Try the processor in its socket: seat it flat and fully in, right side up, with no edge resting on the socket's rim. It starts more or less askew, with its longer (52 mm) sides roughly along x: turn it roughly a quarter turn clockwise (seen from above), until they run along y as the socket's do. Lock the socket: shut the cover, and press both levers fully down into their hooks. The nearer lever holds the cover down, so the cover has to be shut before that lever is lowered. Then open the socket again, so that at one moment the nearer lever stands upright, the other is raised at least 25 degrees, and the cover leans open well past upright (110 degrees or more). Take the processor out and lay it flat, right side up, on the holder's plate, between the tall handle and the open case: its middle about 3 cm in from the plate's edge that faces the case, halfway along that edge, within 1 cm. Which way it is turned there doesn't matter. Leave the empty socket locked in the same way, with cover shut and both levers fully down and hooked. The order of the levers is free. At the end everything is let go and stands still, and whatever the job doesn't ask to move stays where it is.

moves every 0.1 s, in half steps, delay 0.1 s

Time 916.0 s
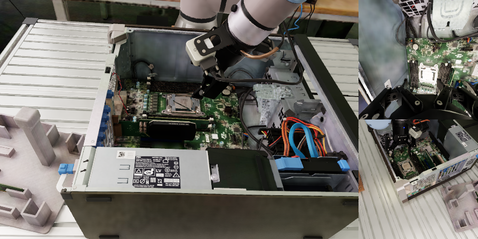C547 R517602373461589522502525403088

R501510480463498513500
R500514482464500511500
R499512489475502508500
R499512492478500507500
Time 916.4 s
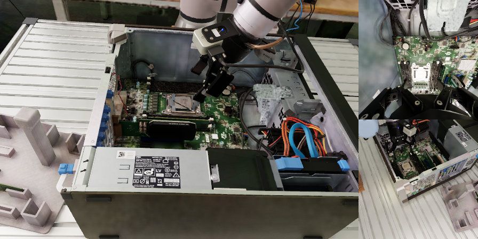C547 R517604369454589501502502400088

R499510492479500509500
R499514489477500509500
R499510492485500505500
R500510494485500505500
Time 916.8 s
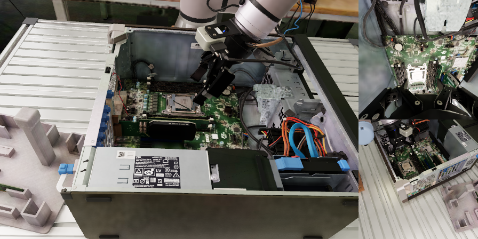C547 R517606367450586489501488401088

R500508494485500505500
R500512494482500506500
R500510494485500505500
R500508497488500505500
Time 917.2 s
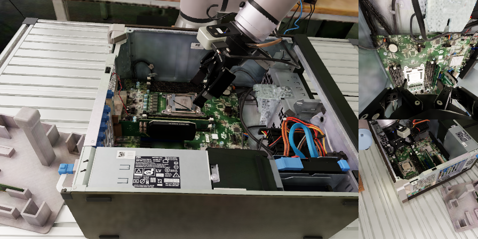C547 R516608366447582480502477403088

R501508498493500502500
R500508500
R500510500
R499508502
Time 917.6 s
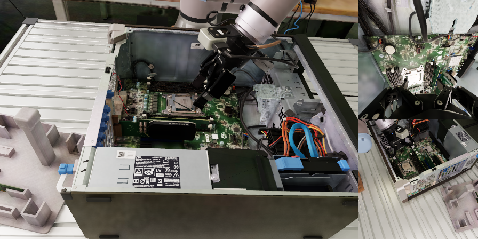C547 R516609365446581477502474403088

R502508501
R502506501499500502500
R500506500
R499504502
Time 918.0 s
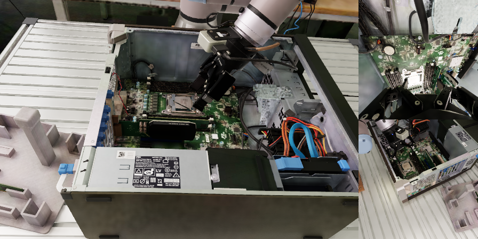C547 R516610365446581477503474403088

R500506503
R500506503
R500508503
R499506502
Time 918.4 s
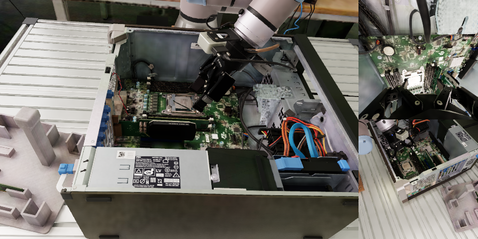C547 R516611365446581477503474404088

R500506503
R500506503
R500506503
R500504500
